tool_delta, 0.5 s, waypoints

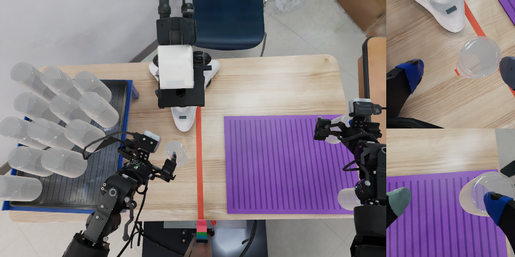R 388 715 233, 5 75 66, 100 0 -8, 86. L -124 687 151, 31 70 64, 89 2 -45, 81. Camera 868, -4 96 29, 100 5 0

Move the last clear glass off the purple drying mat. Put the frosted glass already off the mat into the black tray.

R502563508485507516501 L501532521499499499501
